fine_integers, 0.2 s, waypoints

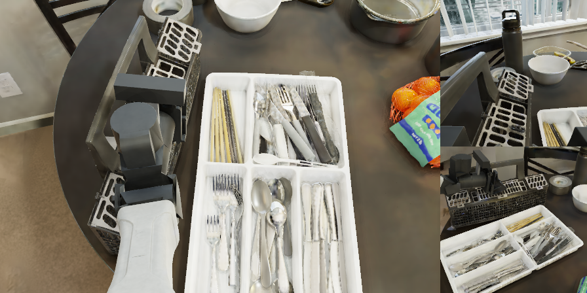R 547 159 170, 98 11 -19, 10 -99 -7, 35. Camera 146 -12 759, 49 10 -87, 17 -99 -1
54691,15920,16998,-23373,-469,-19210,3493

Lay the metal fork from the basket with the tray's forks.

54674,15970,17594,-23067,-289,-19374,3541
